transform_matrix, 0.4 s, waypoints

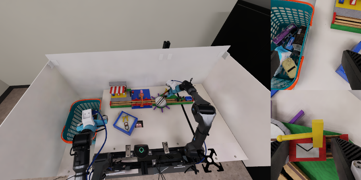R 494 -251 71, 36 35 -86, 69 -73 0, 59. L 213 326 225, 70 12 -71, 17 -99 1, 89. Camera -68 77 866, 62 -3 -79, -7 -100 -1
right matrix: 0.628 0.688 0.364 0.494 0.593 -0.726 0.348 -0.251 0.504 -0.002 -0.864 0.071; gripper: 0.059
left matrix: 0.695 0.168 0.699 0.213 0.122 -0.986 0.116 0.326 0.709 0.005 -0.705 0.225; gripper: 0.089

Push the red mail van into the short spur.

right matrix: 0.626 0.690 0.363 0.498 0.600 -0.724 0.340 -0.259 0.497 0.005 -0.867 0.072
left matrix: 0.695 0.168 0.699 0.213 0.123 -0.986 0.115 0.326 0.709 0.006 -0.705 0.225; gripper: 0.090
